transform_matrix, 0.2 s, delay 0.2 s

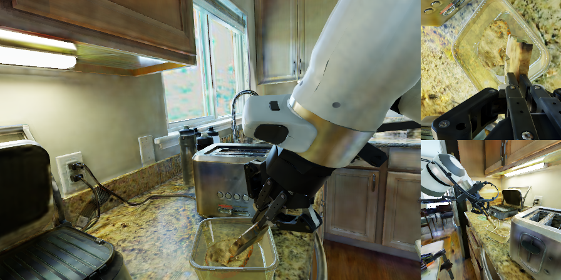R 426 94 144, 47 -24 -85, -80 29 -53, 9. Camera 319 399 341, 53 -83 -17, -85 -52 -8
matrix: -0.371 -0.800 0.472 0.426 -0.927 0.287 -0.242 0.094 0.058 -0.527 -0.848 0.144; gripper: 0.009

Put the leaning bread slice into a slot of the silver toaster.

matrix: -0.355 -0.809 0.469 0.417 -0.933 0.271 -0.238 0.089 0.065 -0.522 -0.850 0.148
